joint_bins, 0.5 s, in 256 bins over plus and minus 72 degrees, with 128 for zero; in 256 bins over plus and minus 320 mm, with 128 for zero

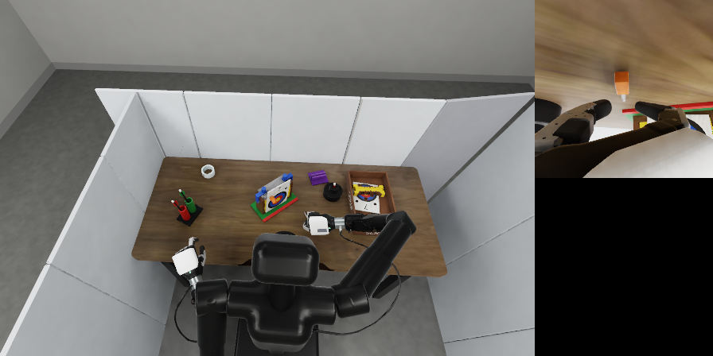R joints -72 -50 127 3 -76 26 -46, 415 -158 42, 66 26 -71, -37 93 1, 28, tips -6 117 183, -5 164 178, -14 122 115, -33 124 111, -52 127 109. L joints 47 0 6 -39 57 9 16, 259 324 130, 85 -13 -51, 51 45 74, 25, tips 9 121 179, 7 164 176, 17 124 115, 36 124 110, 55 128 108. Camera -186 30 1253, 57 1 -82, 1 -100 -1

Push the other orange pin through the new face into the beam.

134 127 116 128 121 121 131 82 128 128 128 128 128 128 128 128 128 128 128 128 128 128 128 128 128 128 128 128 127 129 77 128 128 128 128 128 128 128 128 128 128 128 128 128 128 128
